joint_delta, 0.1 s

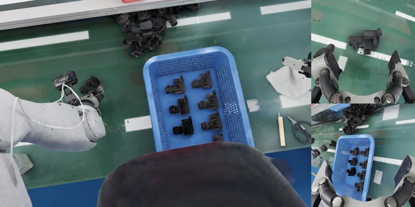R joints -88 -53 132 -118 -7 2 86, 391 -378 320, 69 49 -53, 19 -83 -52, 121. L joints -22 -79 73 -107 -100 9 46, 441 213 66, 63 8 -77, 28 -95 14, 93. Camera 189 14 1007, 19 -3 -98, -14 -99 0

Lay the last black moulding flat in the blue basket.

L505498501507503500495501
